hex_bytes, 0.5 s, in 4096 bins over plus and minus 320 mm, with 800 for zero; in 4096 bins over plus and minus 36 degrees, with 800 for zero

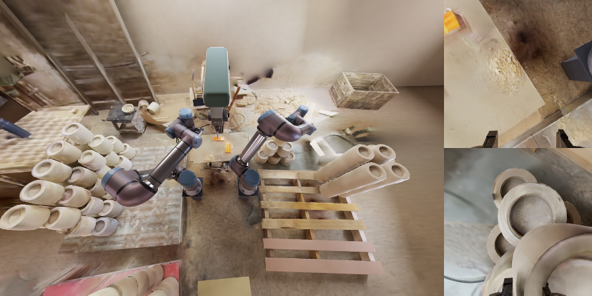R 655 1137 859, -1 100 0, -86 0 -51, 29. L -216 937 612, 0 100 0, -47 0 -88, 61. Camera 1534, 0 86 51, 100 0 0

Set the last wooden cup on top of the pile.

80280180181480D80050280080080080080080050A
